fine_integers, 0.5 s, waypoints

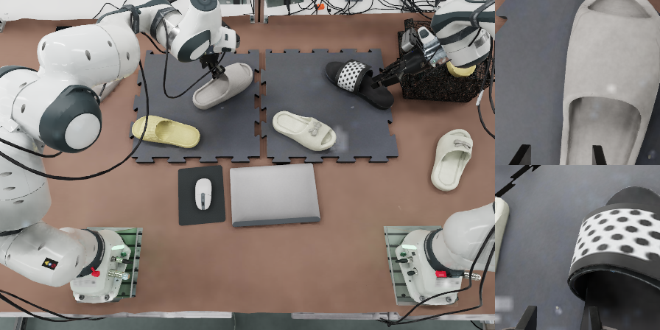R 578 -417 116, -6 69 -72, 81 -39 -44, 45. L 632 181 126, 13 10 -99, -72 -68 -16, 52. Camera -44 24 1036, 32 2 -95, 0 -100 -2
57816,-41693,11605,-21354,-11184,-3676,4506,63219,18075,12578,-27510,11875,-1214,5195

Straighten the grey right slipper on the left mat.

57754,-41633,11495,-21366,-11181,-3658,4544,64233,17125,11443,-27149,12238,-1457,5160
